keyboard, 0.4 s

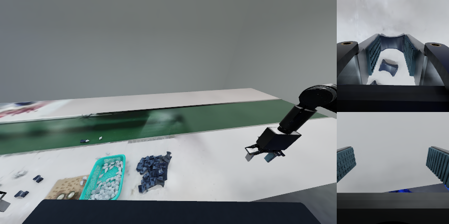R 444 467 272, -1 100 2, 100 1 -5, 84. L -669 507 105, 0 100 0, -94 0 -35, 29. Base. Camera 559, 0 54 84, 100 1 0

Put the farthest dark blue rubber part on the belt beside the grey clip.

L> a13 r7 w18 e7 j1 x5
